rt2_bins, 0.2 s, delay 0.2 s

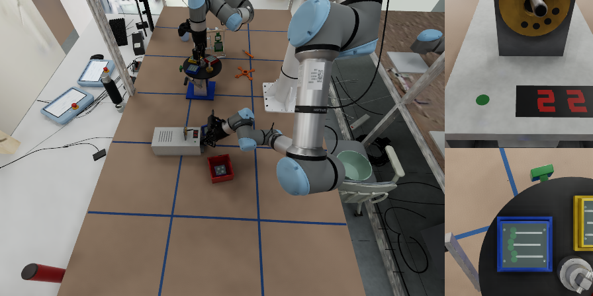R 517 21 282, 0 0 -100, -30 -96 0, 67. L 489 403 39, 71 2 -71, 3 -100 0, 9. Camera 377 1107 1048, 1 -55 -83, -100 -3 1

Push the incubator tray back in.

0 128 128 128 128 128 128 60 131 128 128 128 128 128 255
